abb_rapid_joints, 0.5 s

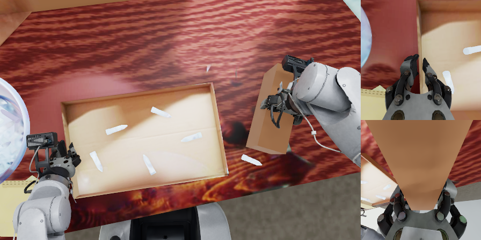R joints -29 -34 24 -90 -12 50 78, 407 -316 107, -1 1 -100, -30 -95 0, 88. L joints 115 -91 -94 -114 86 2 -40, 313 290 22, 64 8 -77, 13 -99 1, 9. Camera 294 -3 850, 12 -5 -99, -1 -100 5
T_ROB_R: MoveAbsJ [-29.1,-34.0,24.0,-90.4,-12.4,49.8,78.5], vmax, fine, tool0;
T_ROB_R: g_MoveTo 88.4;
T_ROB_L: MoveAbsJ [114.8,-90.8,-94.1,-114.3,86.1,1.8,-40.2], vmax, fine, tool0;
T_ROB_L: g_MoveTo 9.0;

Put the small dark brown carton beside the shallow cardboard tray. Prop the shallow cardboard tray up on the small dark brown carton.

T_ROB_R: MoveAbsJ [-24.5,-32.2,20.7,-91.9,-10.7,50.5,78.9], vmax, fine, tool0;
T_ROB_R: g_MoveTo 47.1;
T_ROB_L: MoveAbsJ [114.1,-86.8,-93.2,-113.5,84.7,-4.2,-40.0], vmax, fine, tool0;
T_ROB_L: g_MoveTo 0.0;
